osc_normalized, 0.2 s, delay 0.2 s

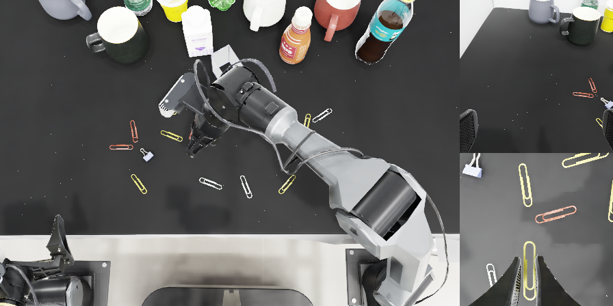R 292 40 86, -1 27 -96, 83 -54 -16, 9. L 108 314 202, 86 6 -51, 9 -100 3, 99. Camera 54 -5 893, 24 -1 -97, -3 -100 0

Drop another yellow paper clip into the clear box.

[0.120, -0.104, 0.066, 0.018, -0.022, -0.133, 0.91, 0.000, 0.000, 0.000, 0.000, 0.000, 0.000, -1.00]
